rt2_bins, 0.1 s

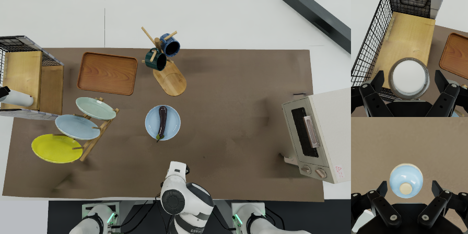R 256 -4 20, 1 0 -100, 57 -82 1, 87. L 605 646 288, 55 16 -82, 27 -96 0, 87. Camera 444 -6 866, 12 0 -99, 0 -100 0

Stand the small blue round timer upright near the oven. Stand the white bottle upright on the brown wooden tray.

0 128 128 128 129 129 128 116 128 128 128 128 128 128 117
